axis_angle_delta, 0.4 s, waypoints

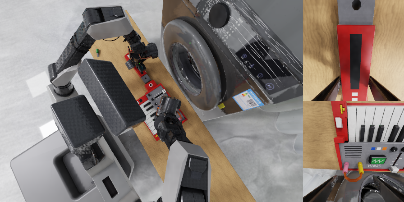R 335 -89 467, 48 1 -88, -2 100 0, 69. L 339 292 369, 0 26 -97, -100 -1 0, 43. Camera 186 -105 1167, 13 19 -97, 83 -56 0

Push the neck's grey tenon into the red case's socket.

right position: 0.0 0.0 0.0; gripper: 7.0
left position: 0.0 -0.7 -0.1; rotation: 0.03 0.57 -0.82 0.2; gripper: 2.9
